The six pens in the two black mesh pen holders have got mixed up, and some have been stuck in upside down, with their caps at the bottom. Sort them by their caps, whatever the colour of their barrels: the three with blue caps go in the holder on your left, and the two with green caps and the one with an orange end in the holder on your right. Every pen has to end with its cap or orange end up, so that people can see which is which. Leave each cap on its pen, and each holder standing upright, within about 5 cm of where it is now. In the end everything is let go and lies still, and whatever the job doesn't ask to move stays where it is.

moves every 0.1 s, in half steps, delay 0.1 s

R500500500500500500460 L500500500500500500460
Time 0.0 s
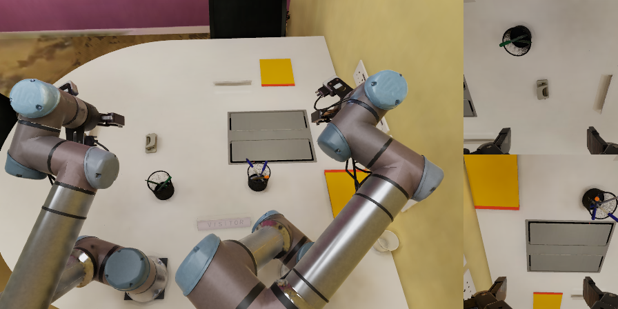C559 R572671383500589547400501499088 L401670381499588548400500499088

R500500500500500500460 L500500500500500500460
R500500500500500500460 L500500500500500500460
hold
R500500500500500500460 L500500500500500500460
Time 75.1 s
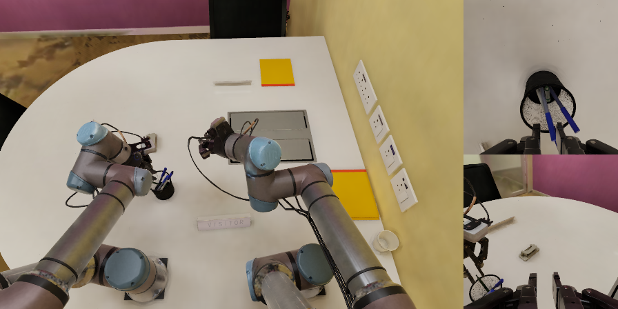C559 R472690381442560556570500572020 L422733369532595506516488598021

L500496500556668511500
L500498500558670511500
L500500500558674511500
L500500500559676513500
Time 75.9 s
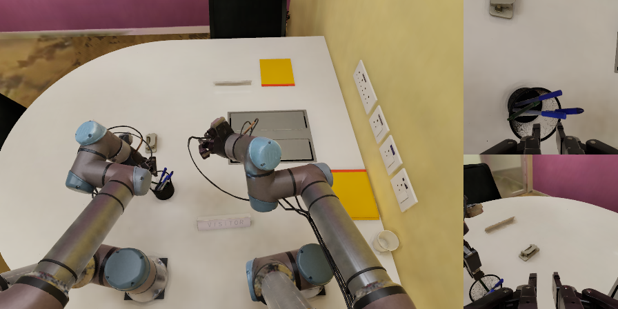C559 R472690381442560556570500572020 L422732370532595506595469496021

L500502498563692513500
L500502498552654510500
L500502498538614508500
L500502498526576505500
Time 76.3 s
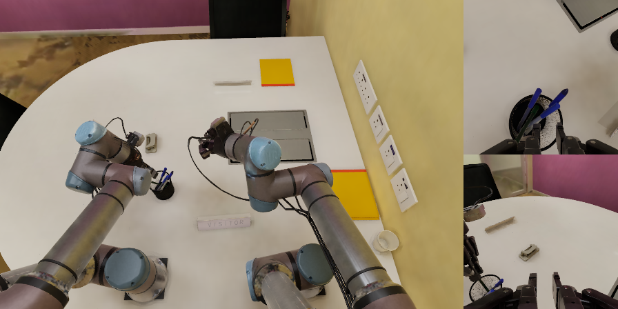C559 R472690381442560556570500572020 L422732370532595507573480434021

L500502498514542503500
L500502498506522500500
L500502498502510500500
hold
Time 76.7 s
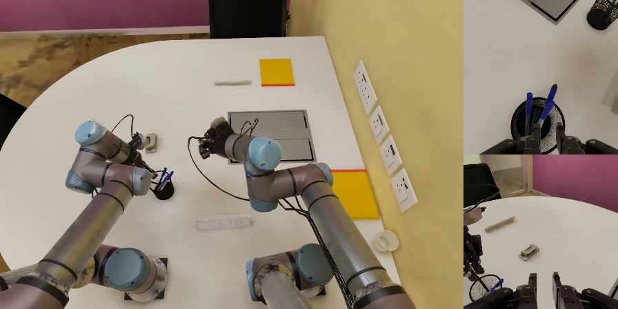C559 R472690381442560556570500572020 L422732369532595507559485421021

hold
hold
hold
hold
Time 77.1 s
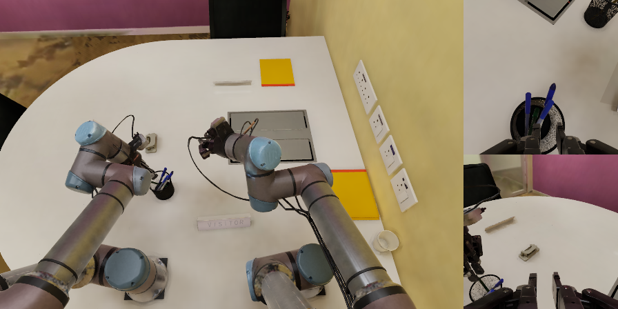C559 R472690381442560556570500572020 L422732369532595506559485420021

L494504502500506506500
L480510501503524520500
L462514502504550538500
L446514506504574554500
L438510509503586560500
L444504509502578554500
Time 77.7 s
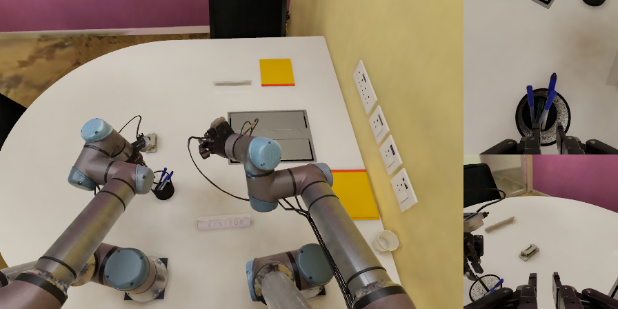C559 R472690381442560556570500572020 L417735369517599502542495409021

L458498508500558540500
L474496507499536524500
L486496505499520514500
L494498504500510506500
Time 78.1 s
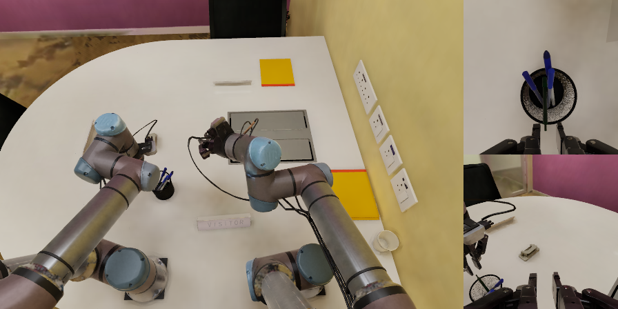C559 R472690381442560556570500572020 L412735370501600500521499402021

L498498502
hold
hold
hold
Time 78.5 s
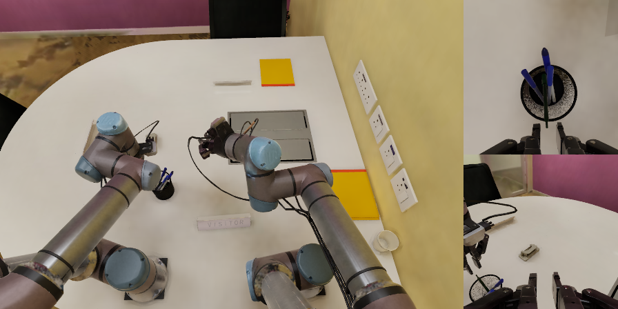C559 R472690381442560556570500572020 L412735370500600500518500402021

hold
L502524502
L502570502500496500500
L502594500
L502586498
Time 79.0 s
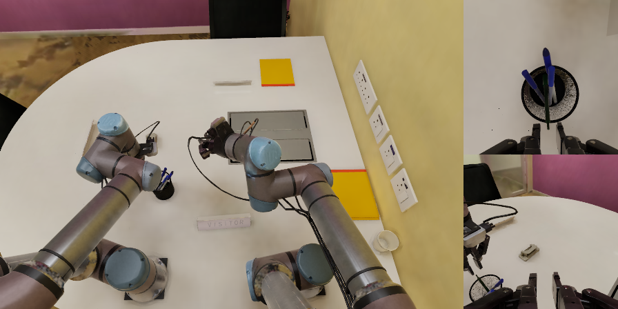C559 R472690381442560556570500572020 L412740371500600500519500402021

L500562496
L500536496
L500520496
L500510498
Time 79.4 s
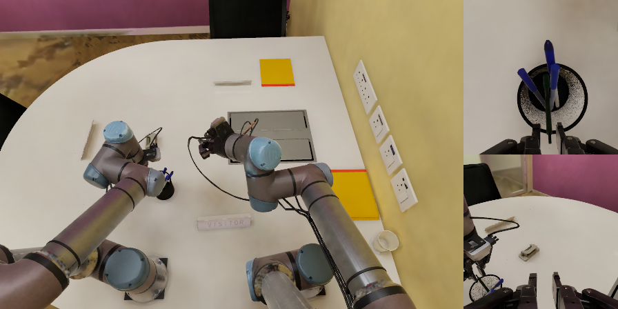C559 R472690381442560556570500572020 L412745371500600500520500402021

L500506498
L498504498
hold
hold
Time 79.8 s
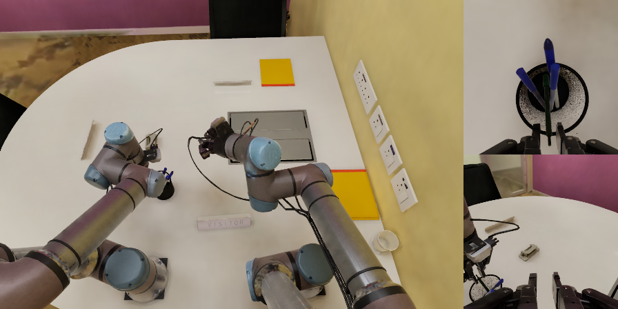C559 R472690381442560556570500572020 L412746370500600500520500402021

hold
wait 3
L502498500500500500479
L502498500500500500479
L502498502500500500479
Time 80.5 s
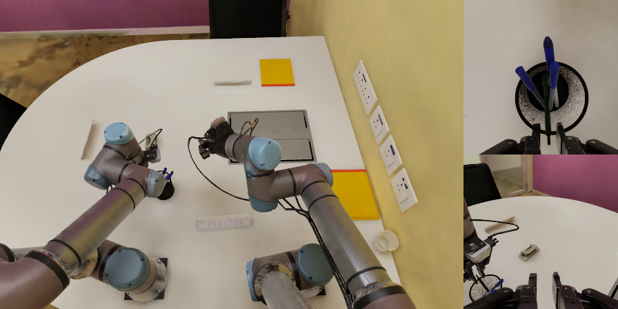C559 R472690381442560556570500572020 L412746370500600499520499402014

hold
L502498502502500500493
L502500500502500500494
L500500500500500500494
hold
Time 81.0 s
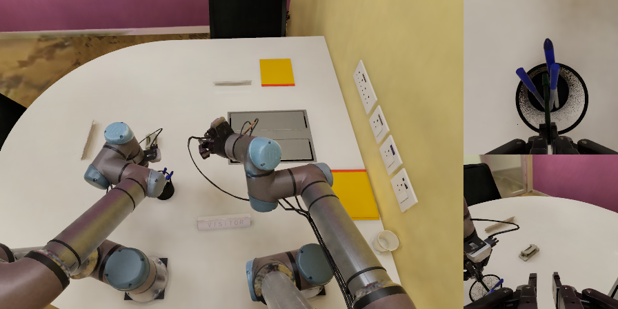C559 R472690381442560556570500572020 L412746371500600500520500402007

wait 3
L494490498
L490478498
L472444495
L454412492
L436388489
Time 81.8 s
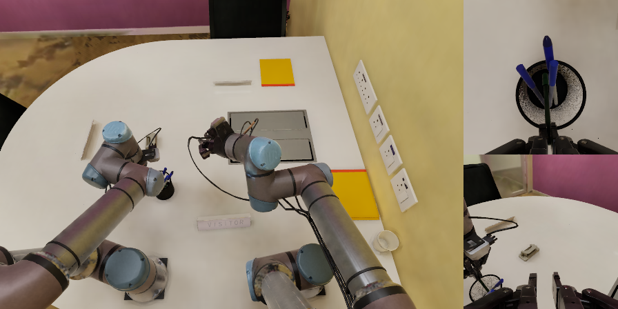C559 R472690381443560556570500572020 L410743370500600499520499402007

L427372487
L421364484
L417360482
L415358482
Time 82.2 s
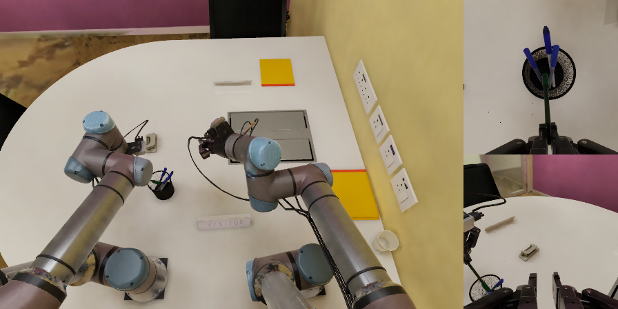C559 R472690381443560556570500572020 L401728368500600499520499402007

L415358480
L435390485
L456424490
L476456495
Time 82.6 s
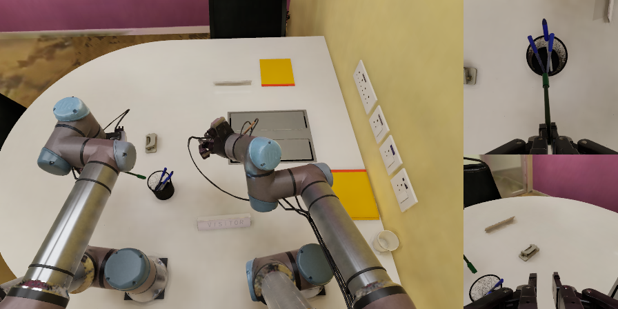C559 R472690381443560556570500572020 L392713366500600499520499402007

L488476497
L494488500
L498492500
L500496500
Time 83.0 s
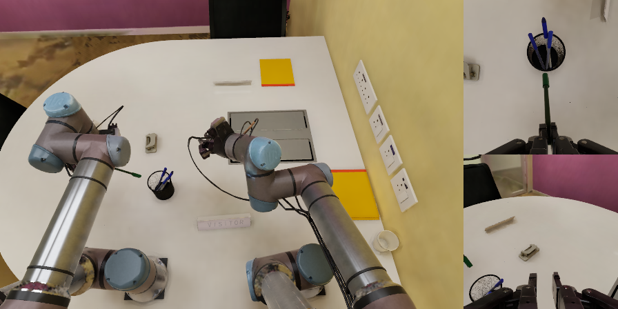C559 R472690381443560556570500572020 L390710366500600499520499402007

hold
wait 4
L506502502500502498494
L522498509494512494494
L547492520489524485494
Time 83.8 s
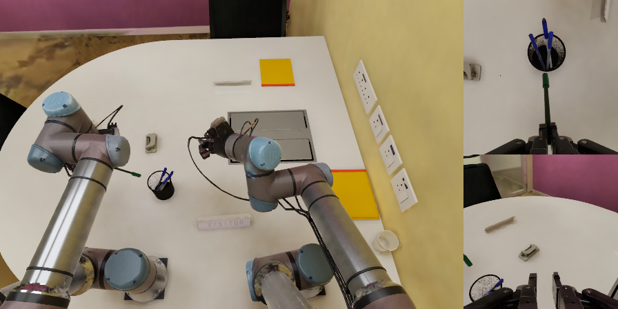C559 R472690381443560556570500572020 L391710366500600500520500402007

L579486532481540475494
L610478545476554465494
L638470556472566455494
L663464565468574445494
